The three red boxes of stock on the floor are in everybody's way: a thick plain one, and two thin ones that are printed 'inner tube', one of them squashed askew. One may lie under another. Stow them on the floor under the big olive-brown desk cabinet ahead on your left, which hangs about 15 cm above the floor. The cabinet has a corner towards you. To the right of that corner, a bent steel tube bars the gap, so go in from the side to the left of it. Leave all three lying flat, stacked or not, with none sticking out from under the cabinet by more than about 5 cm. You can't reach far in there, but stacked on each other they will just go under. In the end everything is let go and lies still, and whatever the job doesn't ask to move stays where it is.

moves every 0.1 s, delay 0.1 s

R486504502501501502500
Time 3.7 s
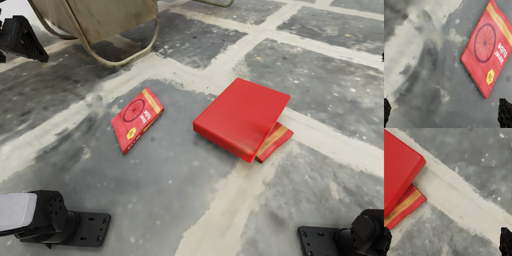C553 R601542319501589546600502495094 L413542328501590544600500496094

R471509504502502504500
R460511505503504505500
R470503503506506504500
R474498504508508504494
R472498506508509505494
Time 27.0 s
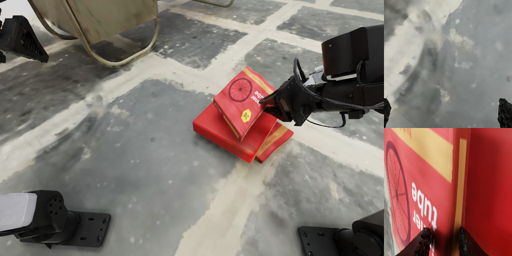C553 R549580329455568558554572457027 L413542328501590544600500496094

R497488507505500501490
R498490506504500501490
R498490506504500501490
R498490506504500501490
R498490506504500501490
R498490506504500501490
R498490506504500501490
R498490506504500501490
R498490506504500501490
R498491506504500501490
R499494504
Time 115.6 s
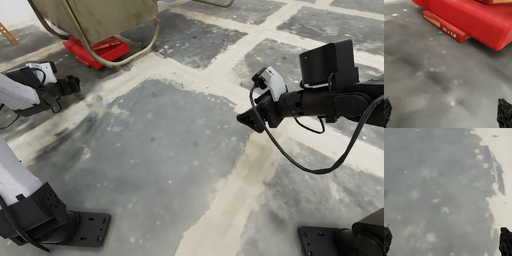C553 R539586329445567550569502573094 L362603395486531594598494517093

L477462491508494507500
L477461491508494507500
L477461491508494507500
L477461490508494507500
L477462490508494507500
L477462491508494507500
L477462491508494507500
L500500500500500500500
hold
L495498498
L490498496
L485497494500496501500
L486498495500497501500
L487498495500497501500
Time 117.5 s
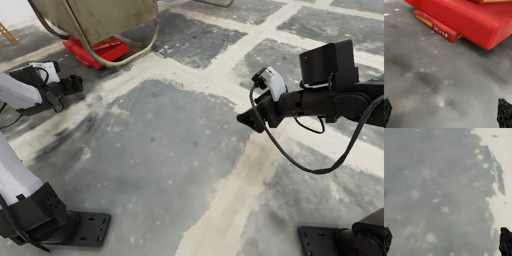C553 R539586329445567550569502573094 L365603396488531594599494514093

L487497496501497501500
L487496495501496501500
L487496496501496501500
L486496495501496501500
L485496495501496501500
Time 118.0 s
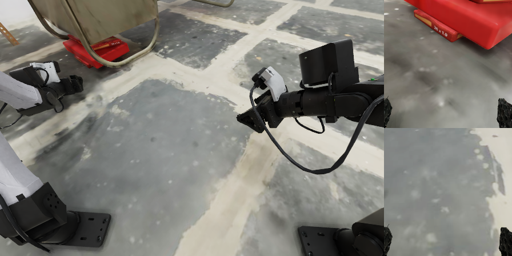C553 R539586329445567550569502573094 L365604396489531594599493514093

L485496495501496502500
L486496495501496502500
done
